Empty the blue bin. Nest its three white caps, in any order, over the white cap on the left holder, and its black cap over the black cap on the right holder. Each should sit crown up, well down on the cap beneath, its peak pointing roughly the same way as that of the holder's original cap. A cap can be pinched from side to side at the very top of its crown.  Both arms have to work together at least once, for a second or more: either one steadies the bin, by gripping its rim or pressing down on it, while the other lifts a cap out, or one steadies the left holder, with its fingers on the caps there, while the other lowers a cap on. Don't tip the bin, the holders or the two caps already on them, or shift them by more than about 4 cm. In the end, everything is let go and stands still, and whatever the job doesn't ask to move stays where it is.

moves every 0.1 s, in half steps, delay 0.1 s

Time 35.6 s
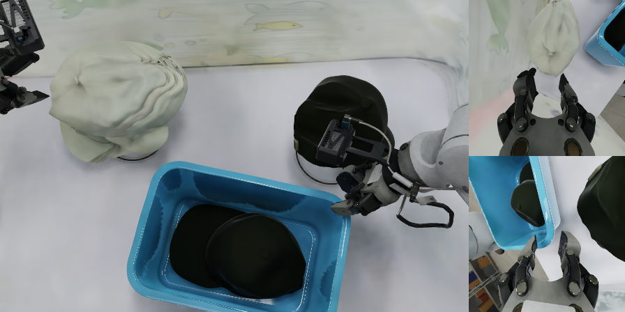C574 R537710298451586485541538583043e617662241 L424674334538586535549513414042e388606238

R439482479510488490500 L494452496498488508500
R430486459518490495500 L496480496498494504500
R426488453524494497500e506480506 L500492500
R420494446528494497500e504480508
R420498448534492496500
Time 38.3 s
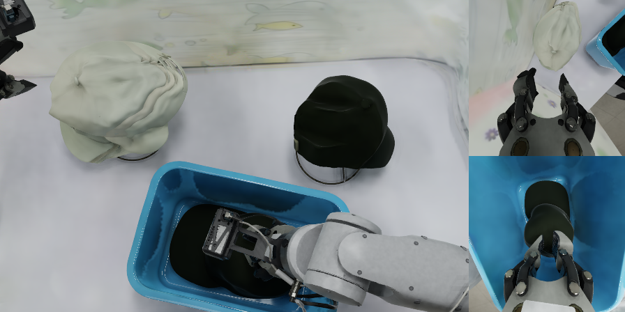C574 R504723280455588517535500594016e608667248 L423670334535587535552514416042e388601235

R502504500500500498485
hold
hold
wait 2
R502492500
R502480500
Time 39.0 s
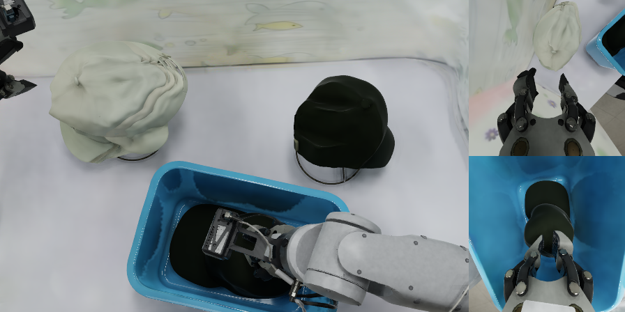C574 R504723280456588517535500594016e608666249 L423670334535587535552514416042e388601235

R500456500
R498436502
R496410504
R498390506
R496384508
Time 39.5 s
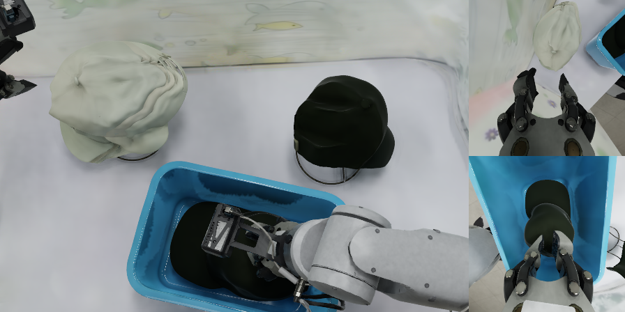C574 R505707279457589515535501594016e608661252 L423670334535587535552514416042e388601235

R494390508
R494402506
R494410504e499436528
R496424504502500504490e505432522
R504434510
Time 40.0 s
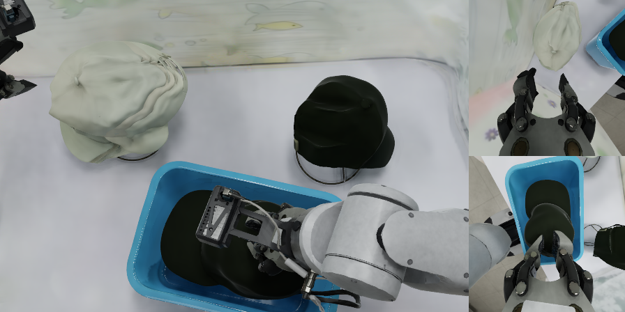C574 R504685279456588515535501594016e607651257 L423670334535587535552514416042e388601235

R509448512500506502490
R513452517500510502490
R523454527500514502490e522448495
R528454535502518502490e529440489
R542456552506526500490
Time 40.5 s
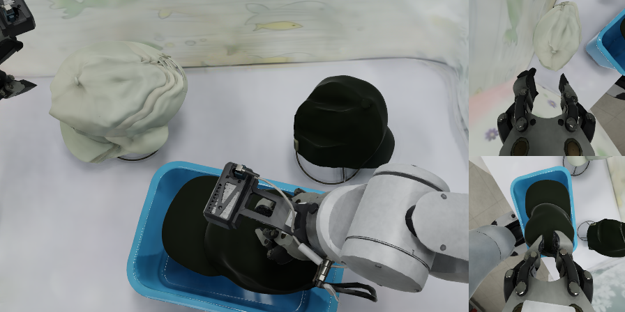C574 R509674284457588519544503590016e610641258 L423670334535587535552514416042e388601235

R544460554506528500490
R536472542504524498490
R526478533504518498490e515458489
R513486517504508500490e510464490
R508490510
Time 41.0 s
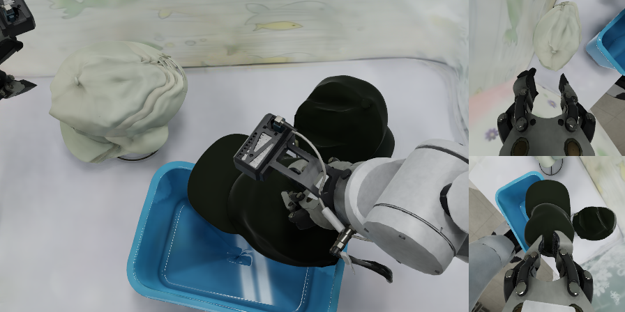C574 R517668293462588529559499580016e614634255 L423670334535587535552514416042e388601235

hold
hold
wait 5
R508498508500508498490
R515494519502514496490
R534488542504528492490
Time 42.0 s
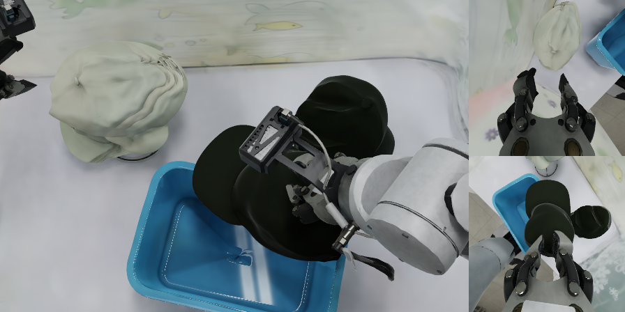C574 R519667296466588533566497575016e614629255 L423670334535587535552514416043e388601235

R549484558506542490490e500452498
R561480571508548492490e502444494
R570476577510552492490
R572482579506552496490
R567490571500546500490
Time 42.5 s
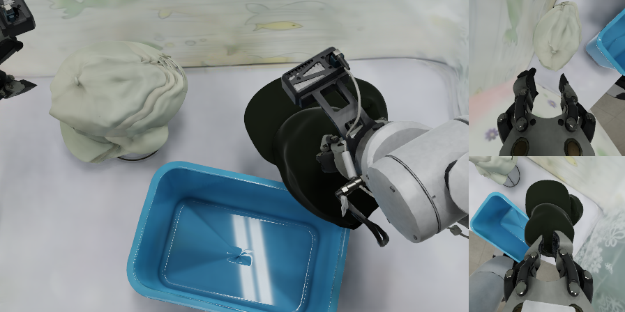C574 R536663314488587548591490539016e614622254 L423670334535587535552513416043e388601235

R567502567494546506490e500478496
R567510567487546511490e500480496
R565514563485546515490
R559518559485546519490
R542522542487542517490
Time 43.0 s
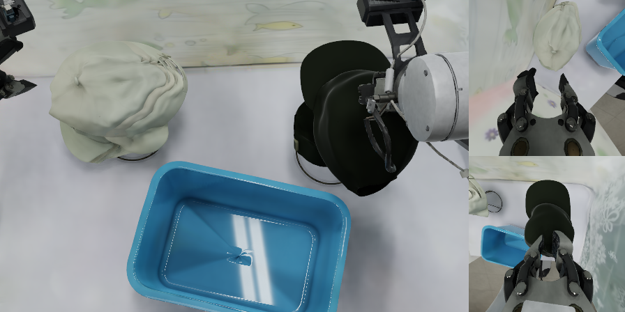C574 R550665328495591542600503504016e613617254 L423670334535587535552514416042e388601235

R533522530491540516490
R521518519493536512490e473364475
R537512522494544508490e465364474
R551508528496552508490e459386480
R551508528496552508490e457412486
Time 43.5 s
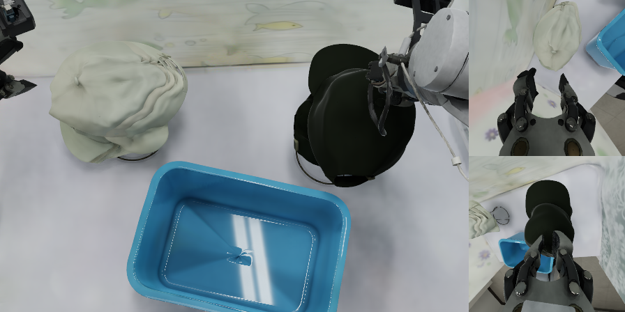C574 R553671331494593535596515475016e609605253 L423670334535587535552514416043e388601235

R545514526492554508490e450432498
R537518524490552508490
R529524521490548508490
R525528517488546507490
R523532515486544505490e439478523
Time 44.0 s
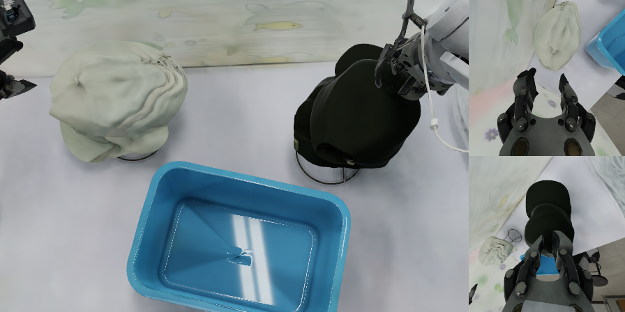C574 R562678336499597525569518430016e596593255 L423670334535587535552514416043e388601235

R523534515484544503490e431484527
R521536515482540503490
R517540513480536503490
R512544511478532503490
R509542512478528501490
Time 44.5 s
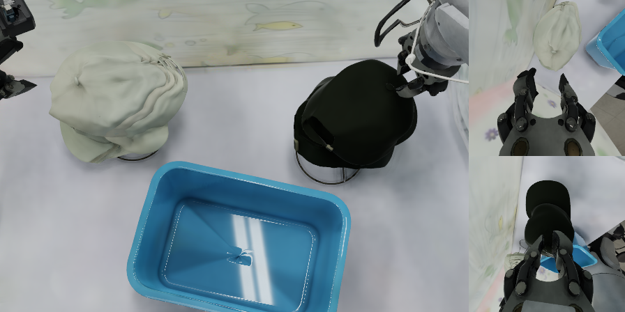C574 R564686337498600508542508410016e578595262 L423670334535587535552514416042e388601235

R505536514478520497490
R505532514478516493490
R503528512484510489490
R496526508486504489490e399638523
R488526503492498490490e436590509
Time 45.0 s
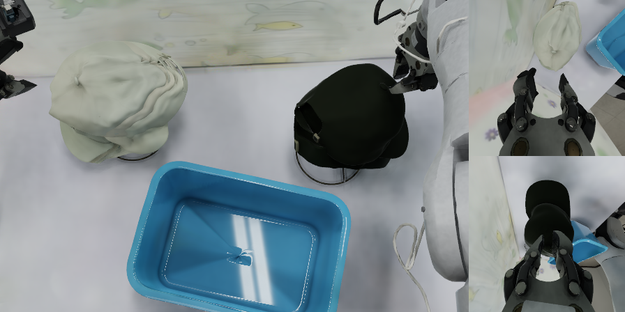C574 R564693339495600492527494404016e550609270 L423670334535587535552513416043e388601235

R486528497498494492490e460540498
R486526493
R490518492
R494512496
R492514496e512488501
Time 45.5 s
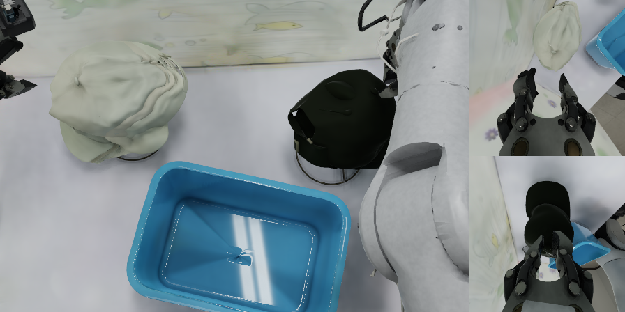C574 R562697339499600492529493404016e543617270 L423670334535587535552513416043e388601235

R494512496e514488503
R492510494
R494510494
R494510496
R494510496
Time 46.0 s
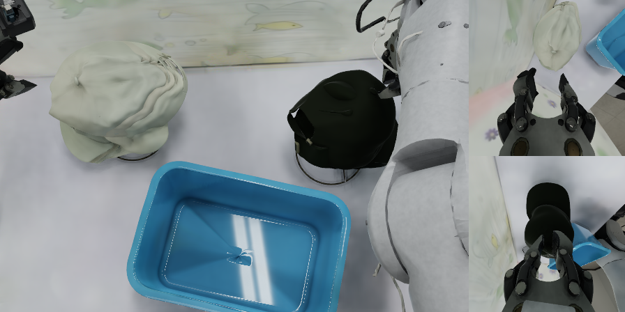C574 R562698339499600492529493405018e544615270 L423670334535587535552513416043e388601235

R494508496
R494508496
R494508496
R494508496
R496508496498500500529
R496508496498500500529
R496506496498500502523
R498498500500500500506
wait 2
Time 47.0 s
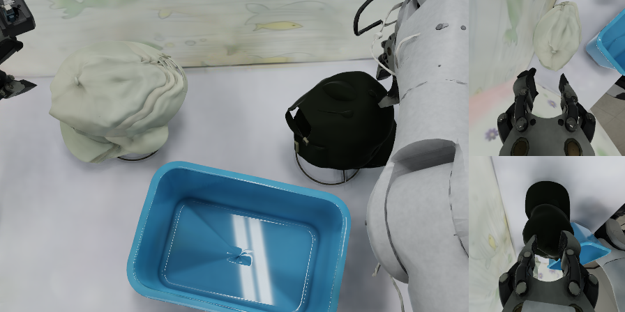C574 R561699338499600491529492405043e544614270 L423670334535587535552513416043e388601235

hold
R502482502
R504466502502498500500
R520442505508484496500e505448486
R534428504512472493500e505430478
R536410508510472490500
R540406508505472486500
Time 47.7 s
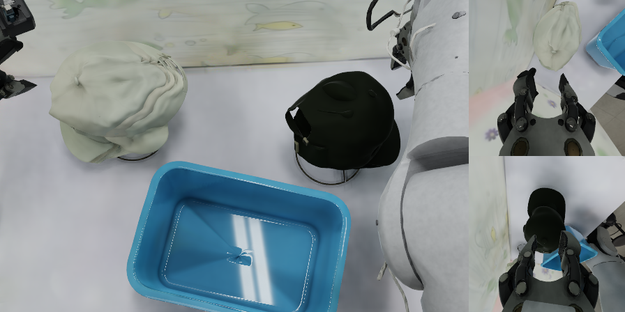C574 R567685338505600496543494410043e545606268 L423670334535587535552513416043e388601235

R528426511503480488500
R520448511502490490500e522476495
R510476506500496494500e520484499
R498490506
hold
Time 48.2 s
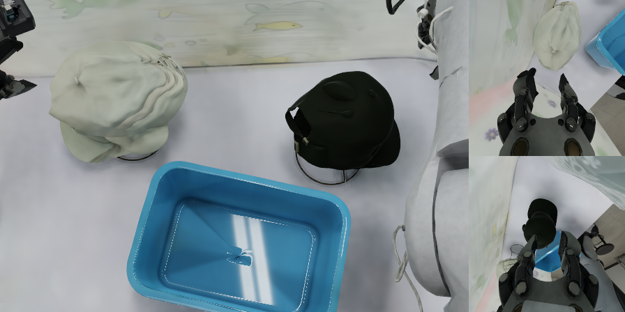C574 R572673340513599498551492415043e547601266 L423670334535587535552513416043e388601235

hold
hold
hold
hold
hold
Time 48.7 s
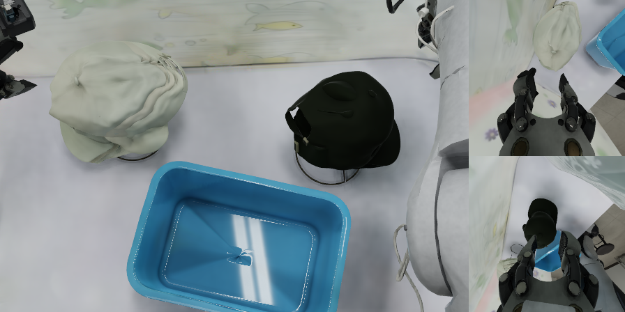C574 R572673340513599498551492415043e547601266 L423670334535587535552513416043e388601235

hold
hold
hold
hold
hold
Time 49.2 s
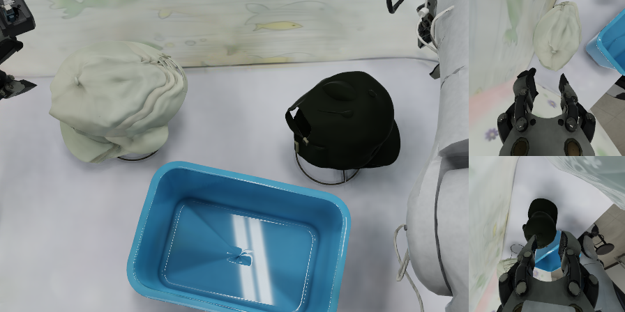C574 R572673340513599498551492415044e547601266 L423670334535587535552513416043e388601235

hold
hold
hold
hold
hold
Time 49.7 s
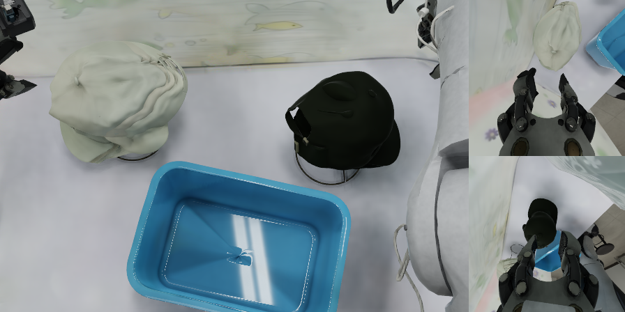C574 R572673340513599498551492415044e547601266 L423670334535587535552513416043e388601235

done
